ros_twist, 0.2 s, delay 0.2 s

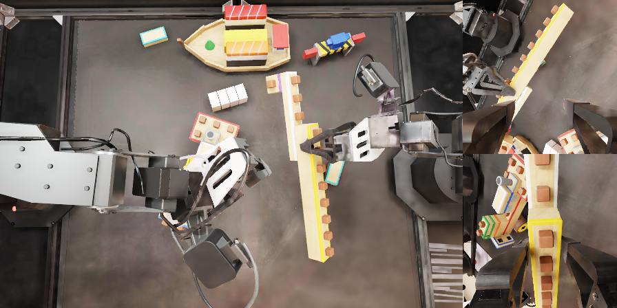R 54 -129 194, 10 70 -71, 28 -70 -66, 31. L -18 -13 272, -3 -67 -74, -50 65 -57, 54. Camera -29 15 697, 13 0 -99, -1 -100 0

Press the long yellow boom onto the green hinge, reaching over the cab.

right_twist: {linear: {x: 0.019, y: 0.042, z: -0.012}, angular: {x: -0.50, y: 0.31, z: -0.34}}
right_gripper: {position: 0.000}
left_twist: {linear: {x: 0.003, y: 0.000, z: -0.033}, angular: {x: 0.40, y: -0.31, z: -0.43}}
left_gripper: {position: 0.055}
